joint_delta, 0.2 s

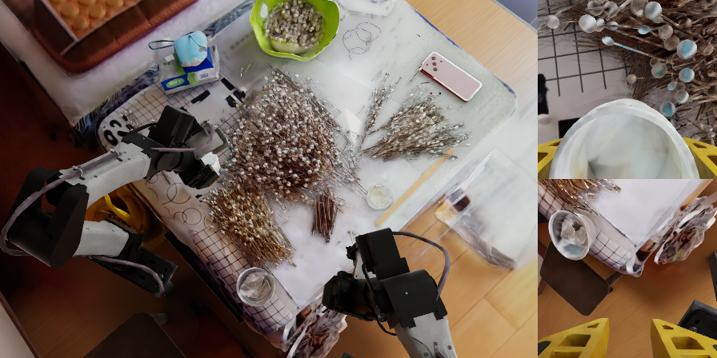R joints 42 64 58 -75 -19 29, 106 -138 177, -11 36 -93, 24 -90 -37, 25. L joints -2 75 32 -22 14 24, 274 261 52, 41 -25 -88, -50 -87 1, 62. Camera -59 -77 1088, 33 17 -93, 45 -89 0

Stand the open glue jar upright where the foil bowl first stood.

R500500500500500500501 L500500500501501500532
